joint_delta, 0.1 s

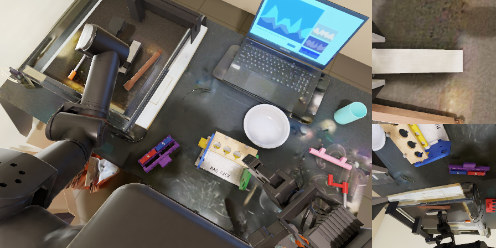R joints -49 -85 73 -145 31 -6 27, 299 -99 314, 34 69 -64, 15 63 76, 33. L joints -28 15 15 -65 -45 73 -53, 469 485 61, 26 3 -96, 11 -99 0, 51. Camera 166 16 899, 24 13 -96, 49 -87 0

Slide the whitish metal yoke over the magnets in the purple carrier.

R500500500500500500500501 L495497506513505490512501
